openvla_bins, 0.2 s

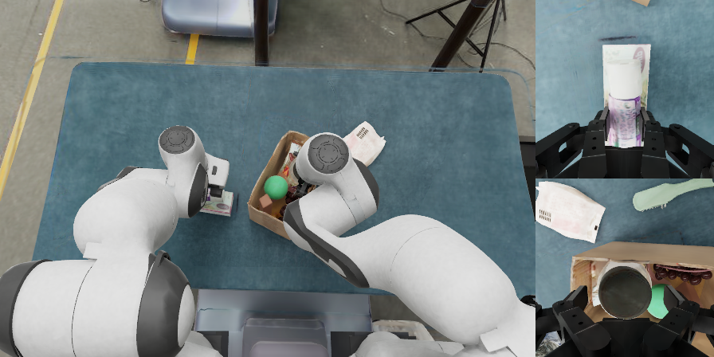R 103 -20 1020, 0 6 100, -42 90 -6, 85. L -180 38 1109, -1 35 94, -16 92 -35, 30. Camera 1139, 1 -34 -94

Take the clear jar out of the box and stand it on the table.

128 129 132 129 128 129 255 127 130 131 128 128 128 0
